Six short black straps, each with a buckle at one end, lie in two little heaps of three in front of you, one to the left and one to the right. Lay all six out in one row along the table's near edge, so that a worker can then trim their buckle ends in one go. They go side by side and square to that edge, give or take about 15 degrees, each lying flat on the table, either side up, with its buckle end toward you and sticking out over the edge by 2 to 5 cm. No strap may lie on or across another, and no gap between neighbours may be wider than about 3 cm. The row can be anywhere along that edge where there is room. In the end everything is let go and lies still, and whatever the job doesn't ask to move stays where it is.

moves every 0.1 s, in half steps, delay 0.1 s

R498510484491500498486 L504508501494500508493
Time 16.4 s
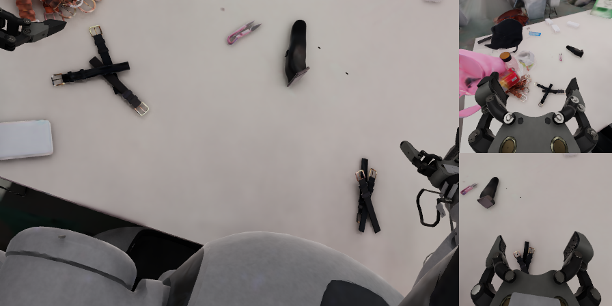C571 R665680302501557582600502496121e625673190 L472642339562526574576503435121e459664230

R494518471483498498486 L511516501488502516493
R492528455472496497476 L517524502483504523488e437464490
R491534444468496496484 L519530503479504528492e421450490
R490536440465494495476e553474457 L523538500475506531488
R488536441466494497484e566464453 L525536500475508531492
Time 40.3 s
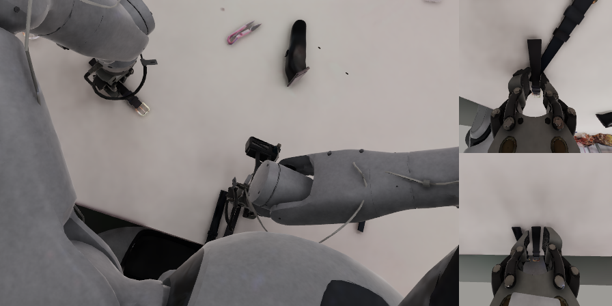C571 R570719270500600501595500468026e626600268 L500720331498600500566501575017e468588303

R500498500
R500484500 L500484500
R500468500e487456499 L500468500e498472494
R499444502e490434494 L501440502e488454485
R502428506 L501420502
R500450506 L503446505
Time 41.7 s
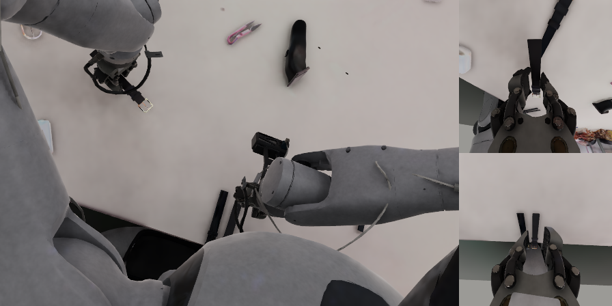C571 R570707270499600501596501473028e627588266 L501707330498600500568501573017e465579300

R534498495500482500500e494464491 L533496460500520500490
R538496494500478500500e491458490 L539496452502524499490
R550494493501474496500 L548494438499528498490
R532496496501484498500 L528496459500518500490
R530498496500484500500 L529498463500518500490
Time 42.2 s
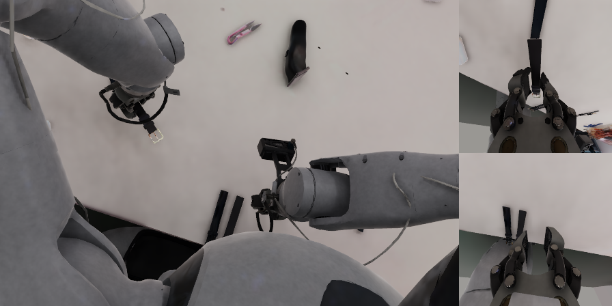C571 R580706268499600500600501496034e628580263 L510707316498600500582501557017e469576300

R536498495500476500500 L539498452500524500490
R545498492499474498500 L545500443500528500490
R545496492499472498500 L542502439500530500490
R547496491500472500500 L543504437500532500490
R544498493502476499500 L537502445500528500490
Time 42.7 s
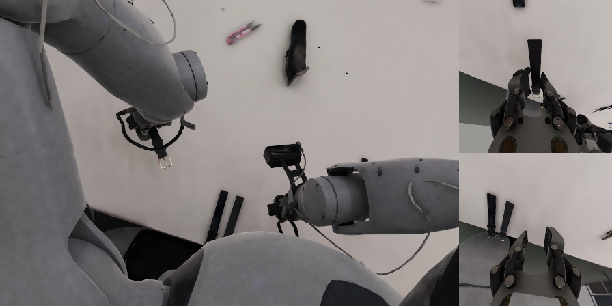C571 R588705266499600500598501518034e629574261 L519706304498600502592501538017e476576302

R545498492501474498500 L537504445498526499490e529512509
R547498491499468498500 L542506441498528499490e536514511
R540498494499476498500e510488489 L535504451500522500490
R542500493499476498500e511490489 L535504451500522500490
R545500490500468500500 L539506444500526500490
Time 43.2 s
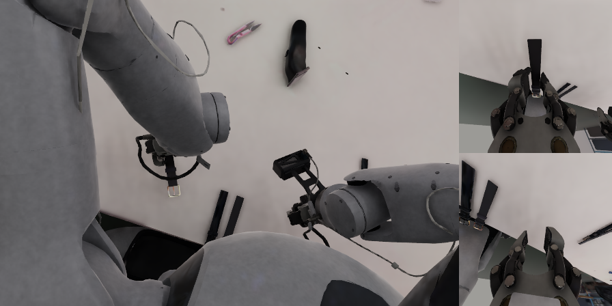C571 R598705264499600500592500540034e630570258 L527707293499600502598501519017e484577304

R537500492499478498500 L527506455498520501490
R537500492499476498500 L528506457498518501490
R541500491500464500500 L535508453500522500490
R553502488499462498500 L538508442499526498490
R551502490499462498500 L535510445498524501490
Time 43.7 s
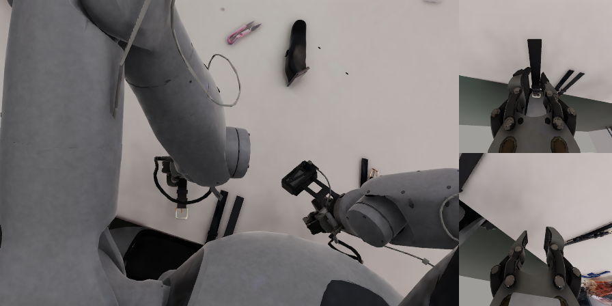C571 R608705261499600500575501566034e629566256 L536708281499600502600501498017e496580305

R549502491500462500500e504492493 L532510450498522501490
R549502491500460500500e507494494 L533508454499520498490
R545502490500462500500 L528508459500518500490
R543502491499462498500 L527508462500518500490
R541502489499462498500 L525508469500516500490
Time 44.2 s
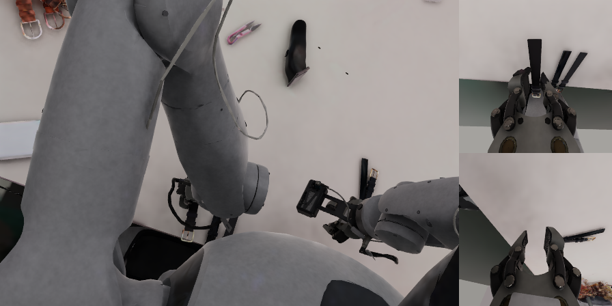C571 R619705259499600500547501588034e629565255 L543710270499600502598501481017e507584304

R541504491499460498500 L521506472500514500490
R541504491500460500500 L519506476499510498490e538498488
R539504492500460500500e504504501 L515506479499510498490e538494486
R537504490499462498500e504504501 L510504489501508502490
R531504494500462500500 L508502492
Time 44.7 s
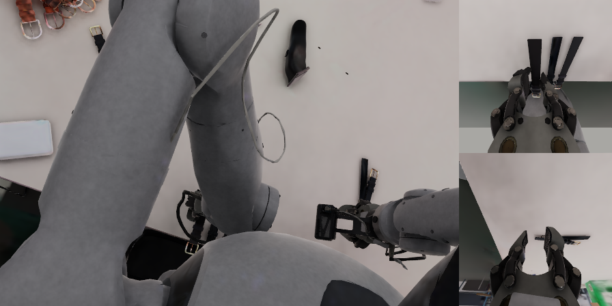C571 R629706256499600500512500599034e627565256 L548712264499600502596501471017e516585302

R531504494500462500500 L507500494
R533504493499462498500 L503500497
R529504492499460498500 Le512490493
R528504495499460498500 Le514490492
R527504493498460499500e498508507
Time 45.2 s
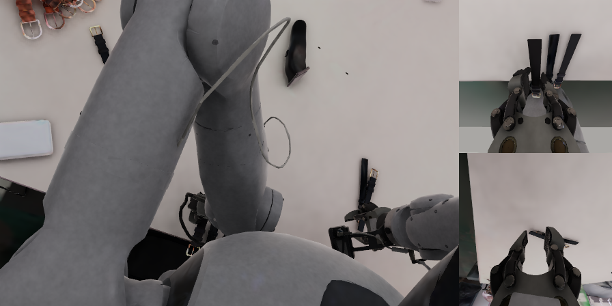C571 R636707255499600500476500597034e625566257 L548712263499600502595501470017e518585301

R525504493498460499500e500510506
R522504496500462500500
R521504494500462500500
R521504494499460498500
R519504495499462498500 Le512490493
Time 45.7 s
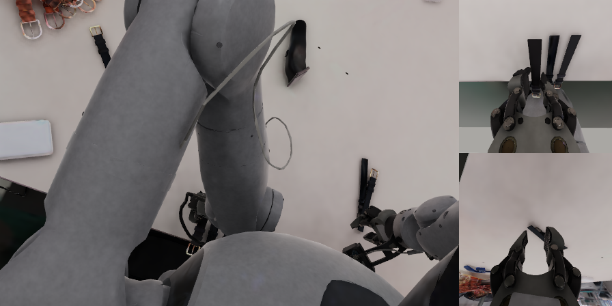C571 R641708254499600500443500582034e624568259 L549712263499600502595501470017e519584300

R514502496499476498500 Le512490493
R514502496499476498500
R514502496500464500500
R515502496498460499500e497508505
R514502496498460499500e499506504
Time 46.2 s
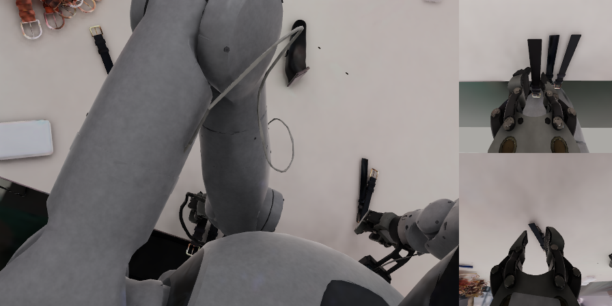C571 R644708253499600500422500562034e620571261 L548712263499600502595502470017e520583300

R511502501500468500500
R510502499499476498500
R508502498499486498500
Re506500498
Re510498497
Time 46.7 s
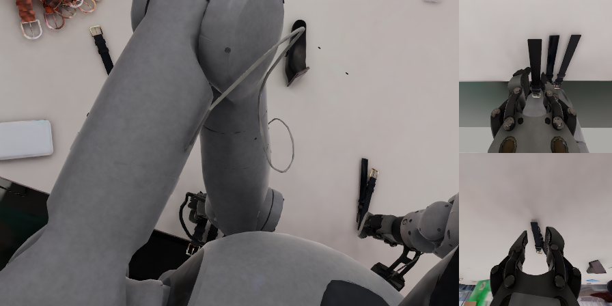C571 R646709253500600499410500544034e619572262 L549712263499600502595501470017e520583300

hold
hold
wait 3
R505522503500488500500 L502516499499502498490
R512542505502476499500 L502530499
R508548500500484500500 L499536498
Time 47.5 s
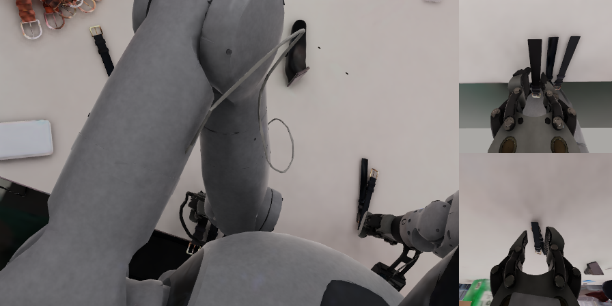C571 R647710254500600500408500540034e620573262 L549712263500600502595501470017e521584300

R502542493 L499536496
R501528496e519522503 L499528496
R499518496e518512499 L497518497e517510493
R498510499 L500510500e514502492
R498508499 L498508501
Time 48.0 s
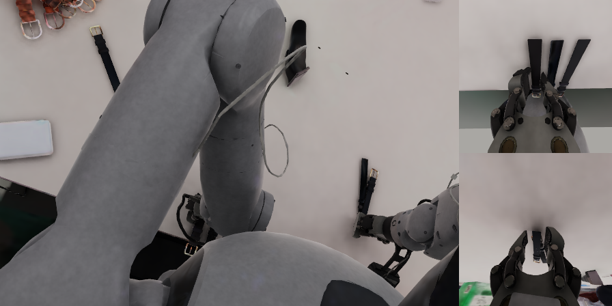C571 R648718254500600500406500534034e624581265 L549720263500600501595500469017e524589299

R499506498500500500466 L501504502500500500514
R499502498500500500466 L499502498500500500510
R499502498498500501479 L499502498500500500508
R499500498498500501483
R499500498500500500483
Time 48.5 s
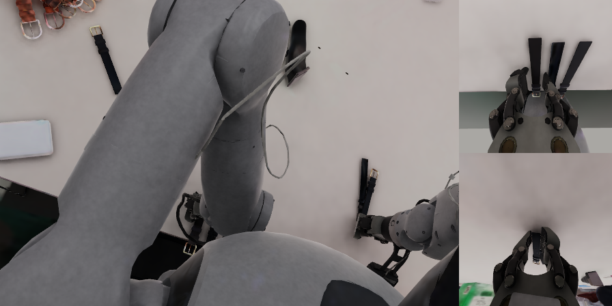C571 R648719254500600500406500534017e624582265 L549720263500600502595501469026e525590299

R499500498500500500483
L499500498
R499498498 L500498500
R499484498 L500482500
R500468500 L500468500
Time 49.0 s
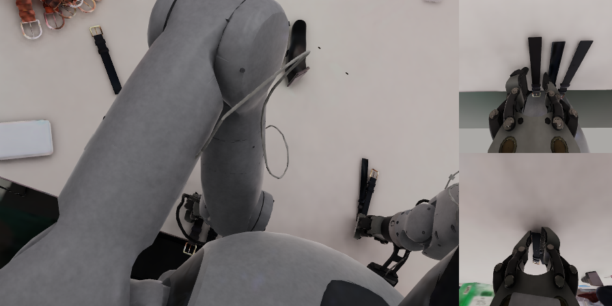C571 R648719254500600500406500534017e624582265 L549721263500600502595501469026e525590299

R502430501 L502444501
R503398503 L502428501
R506428507 L503450503
R506472509e502470483 L503480503
Re511492493
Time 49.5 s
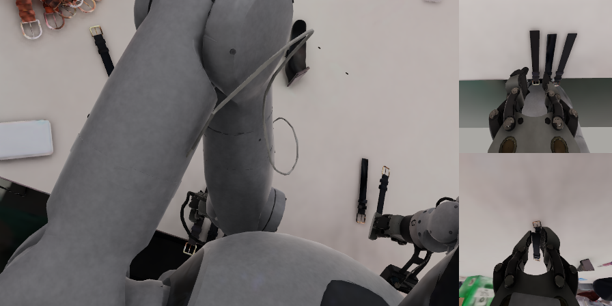C571 R648704254500600499406501533017e619568260 L549709263500600502595501469026e521579298

hold
hold
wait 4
R484498502500516500490 L483498523500518500508
R469498506500534500490 L469494548500534500508
R457498509501536502490 L458494567502534501506
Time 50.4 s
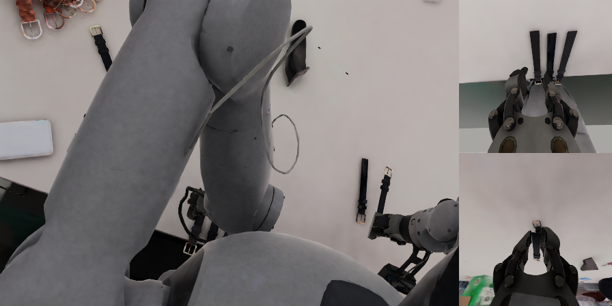C571 R646704254501600499409501541017e620566259 L547708265500600501592500461031e519577298

R457496509501530502490 L456494568502530501500
R461496510501524502490 L460494560502524501500
R461498510500526500490 L460496560502526501500
R459500511500530500490e511488489 L459496563502530499500
R463500508501524502490e514490490 L464496559502524499500
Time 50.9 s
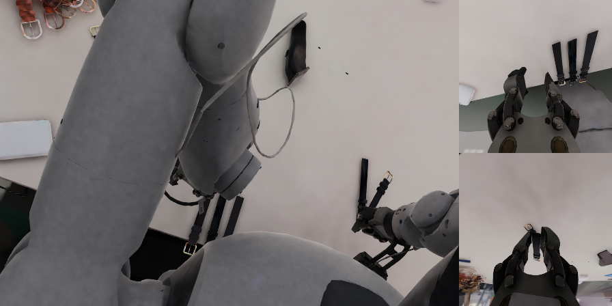C571 R637703256501600499424501565017e620563257 L538707279501600501577500437034e513569297

R463498510502526501490 L464496559502524501500
R461500510502532499490 L461498562502530501500e479486499
R465500509501524502490 L465498555502524501500e480492501
R465500509501524502490 L466500552502524499500
R463500510500532500490 L464500559502532499500
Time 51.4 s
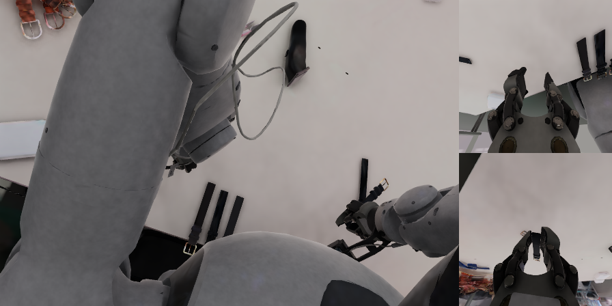C571 R627703257500600499441500581017e622562255 L529706293501600501560500420034e509565296

R469500508500524500490 L468500550502522501500
R469502508500524500490 L468500550502524501500
R463502510500534500490 L463500555500534500500
R471502506501522502490e516504498 L471500545502522501500
R471502508502522499490e520506499 L471500545502522501500e483504507
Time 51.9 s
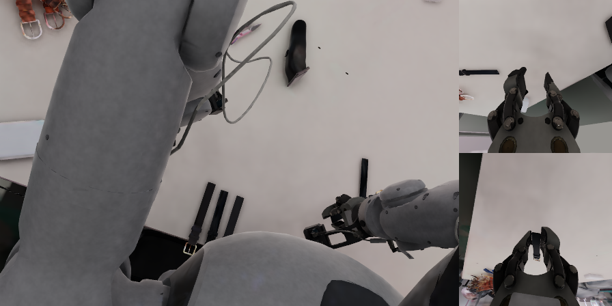C571 R619703259500600499464501593017e623562255 L521706305501600501538500407034e508564296

R465504507500536500490 L468502550500534500500e480506510
R455506508499540502490 L458504561500538500500
R459506509500538500490 L462506558500538500500
R459506511500538500490 L463506555502538501500
R459506509501540502490 L464506551502538501500
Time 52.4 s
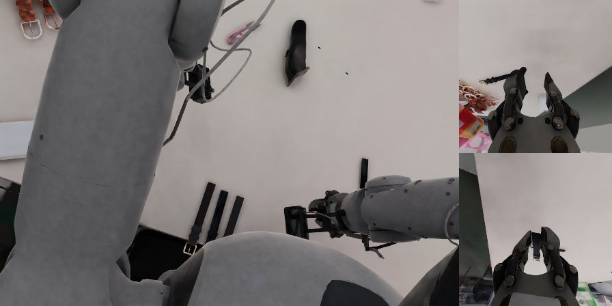C571 R610704261500600499495501600017e626565256 L514707317502600501507501400034e505566298

R461506510502540501490 L465506547500540500500
R463506508500540500490 L467506546500540500500e476516513
R465506507500540500490e525526508 L468506544501538502500e476516513
R465506509500538500490e529530507 L471508539500538500500
R464506505499540502490 L474508536500540500500
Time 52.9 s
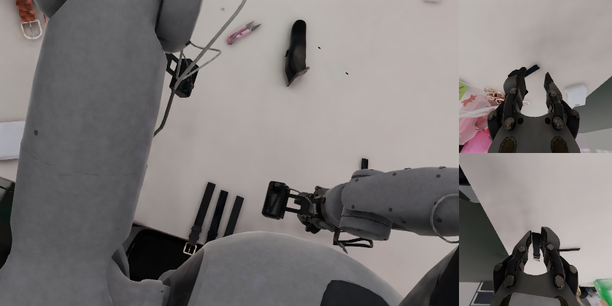C571 R601705264500600500531500595017e629569258 L507707329502600501471501404034e502569300

R467506507501540502490 L471506532501538502500
R471506506500540500490 L475506531501538502500
R471506506498540501490 L477506529500540500500
R471506506499540502490 L480506526498540501500e484516509
R472508505501540502490 L479506522499540502500e484514509
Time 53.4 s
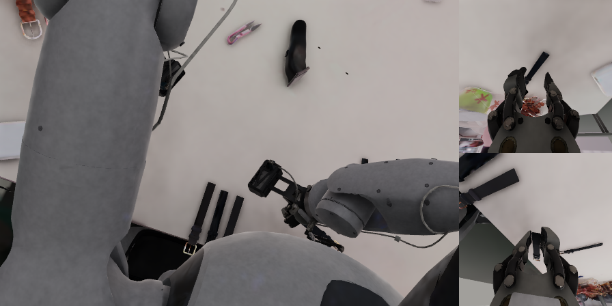C571 R593706266500600500563500578017e633576260 L501708336502600500438501421034e501573302

R474508505500540500490e526542505 L487506520500538500500
R474506503498540501490e528544503 L486506518500538500500
R475506500499542502490 L485504514500540500500
R476506502499542502490 L487504512501540502500
R478506504499540502490 L490504509499534502500
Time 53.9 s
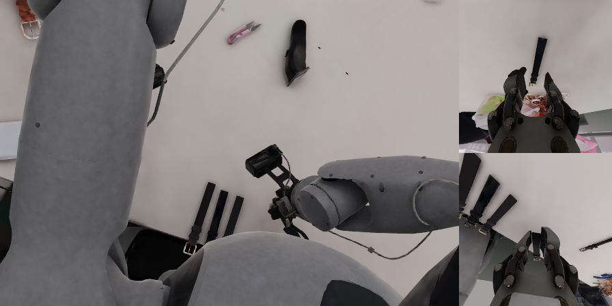C571 R587708268500600501587500550017e638585261 L499709341503600499415502448034e499575303

R478506504501540502490 L492504508499528502500
R482506503500542500490 L493502504501514502500e494504502
R482506501498542501490 L496502499e492502502
R484506500499540502490
R484506500499540502490e508528498
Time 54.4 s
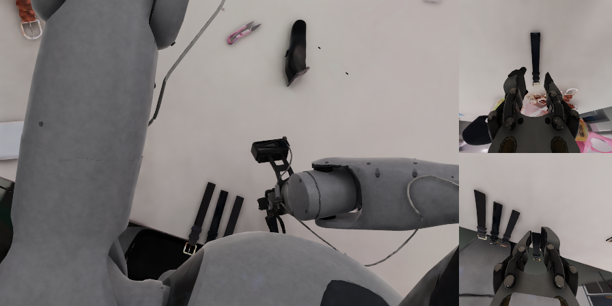C571 R583709269500600501599499516017e643595261 L497710342501600499408501461034e500576303

R491504498499524502490e491498505
R494502502500522500490
R496504501499534498490
R489504499498542501490
R489504499499542502490e504518499
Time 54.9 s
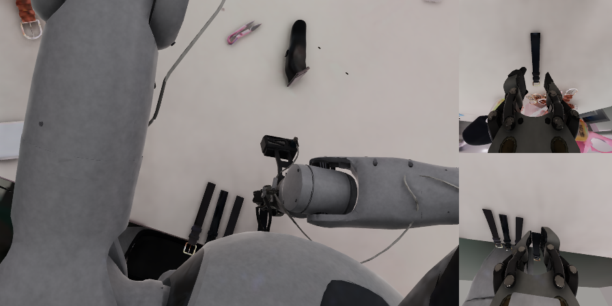C571 R581709270500600501599500486017e645601260 L497710342501600499408501461034e500576303

R492504500499528502490e489492507
R499504502499516498490
R501502502499508498490
Re493492504
Re495492503
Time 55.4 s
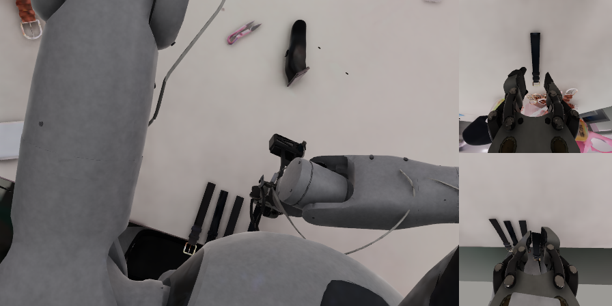C571 R579710270500600501595501468017e644602260 L497710342501600499408501462034e500576303

hold
hold
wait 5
R501516498 L500524500
R503530497 L500546500
R503538495e473496515 L501552496
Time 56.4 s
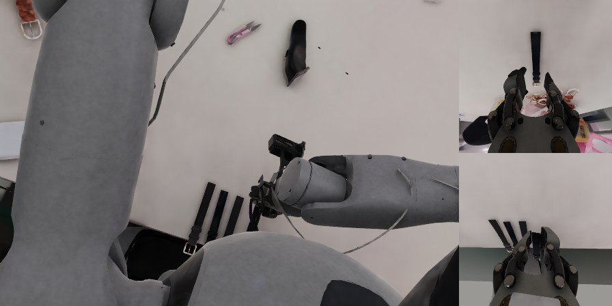C571 R579712270500600501595501468017e643602261 L497712342501600499408501462034e500578304

R499536498e464488520 L499544496
R505524503 L499528498
R502516501 L499518498
R500510500e472482512 L502512499
R498508501e466474513 L500510500
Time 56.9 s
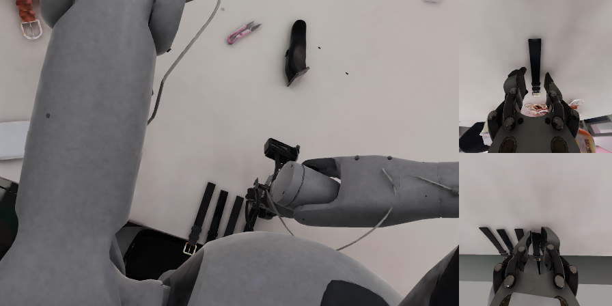C571 R580718270499600500594501467017e638602264 L497720342501600499408500462034e500585306

R503502505501498498514 L500506500499500498466
R501500504502498499509 L500502500499500498466
R500500500500500500507 L499502498500500500479
L500502500500500500485
L499502498498500501485
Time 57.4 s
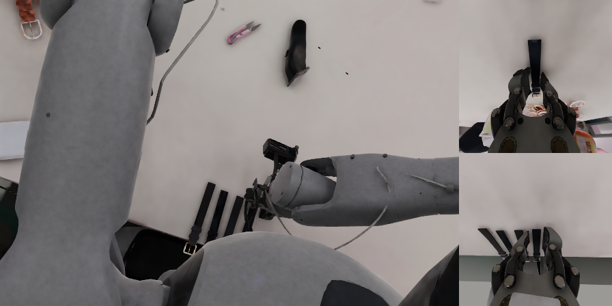C571 R580719270500600500595500468026e635599265 L497721342501600499408501462016e500586306

L499500498498500501485
R500498500 Le490498501
Le490498501
R500484500 L500484500
R500468500e487458499 L500468500
